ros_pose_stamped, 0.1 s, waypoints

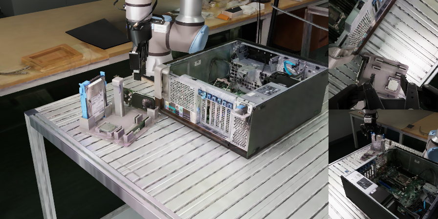R 302 -342 205, -1 0 -100, 60 -80 0, 55. Camera 1197 -1065 694, -65 60 -47, 68 74 0
pose: {position: {x: 0.3019, y: -0.3419, z: 0.2049}, orientation: {x: -0.949, y: -0.314, z: 0.003, w: 0.001}}
gripper: {position: 0.0546}

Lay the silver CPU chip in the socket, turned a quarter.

pose: {position: {x: 0.2509, y: -0.4030, z: 0.2042}, orientation: {x: -0.970, y: -0.245, z: 0.001, w: -0.003}}
gripper: {position: 0.0542}
